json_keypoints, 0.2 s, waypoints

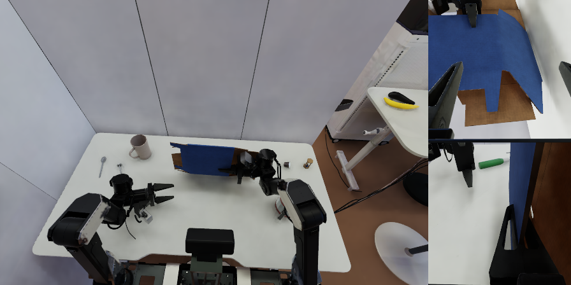R 376 -32 147, 1 100 -6, 100 -1 0, 2. L 284 166 104, 28 -95 -12, -4 12 -99, 96. Camera -45 -3 853, 62 1 -78, 5 -100 3
{"right": {"points": [375.3, -152.0, 154.5, 365.0, -32.1, 147.4, 387.4, -32.3, 147.3]}, "left": {"points": [250.7, 280.0, 118.9, 282.1, 172.6, 46.4, 286.3, 158.9, 161.8]}}

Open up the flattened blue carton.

{"right": {"points": [350.6, -151.0, 127.7, 340.4, -31.3, 119.7, 360.4, -31.3, 119.2]}, "left": {"points": [250.6, 279.8, 118.9, 281.8, 172.3, 46.0, 286.2, 158.6, 162.3]}}
